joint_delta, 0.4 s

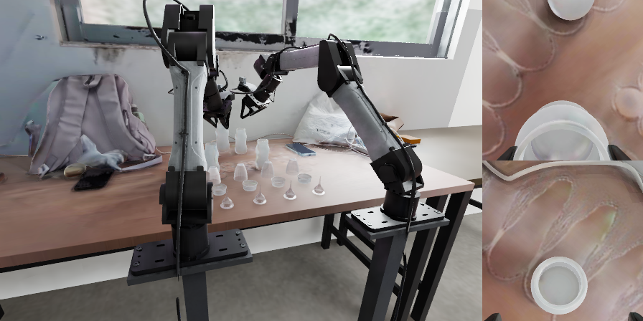R joints 15 136 133 -50 -16 -23, 568 -32 169, 49 41 -77, 67 -74 4, 57. L joints -12 116 101 -46 13 23, 483 88 148, 41 -32 -86, -63 -78 -1, 39. Camera -369 230 324, 91 -23 -34, -24 -97 0

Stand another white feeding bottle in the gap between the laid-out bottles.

R514636607486507511499 L433365248604507506490
